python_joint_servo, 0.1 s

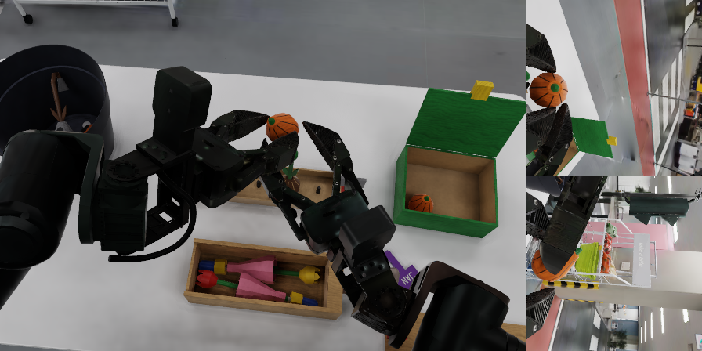R joints -29 -54 66 -126 -39 -5 -36, 477 -24 287, 87 50 2, 50 -87 5, 56. L joints -28 29 -24 -131 84 61 44, 479 -14 294, 70 -55 -46, -55 -82 16, 42. Camera 151 -25 831, 43 4 -90, 10 -100 0
right.servo_j([-0.511, -0.940, 1.153, -2.205, -0.687, -0.083, -0.636])
right.gripper.move(0.056)
left.servo_j([-0.493, 0.501, -0.426, -2.285, 1.458, 1.072, 0.759])
left.gripper.move(0.042)

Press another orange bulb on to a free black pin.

right.servo_j([-0.451, -1.059, 1.163, -2.289, -0.700, -0.127, -0.657])
right.gripper.move(0.057)
left.servo_j([-0.493, 0.501, -0.426, -2.285, 1.457, 1.072, 0.759])
left.gripper.move(0.000)
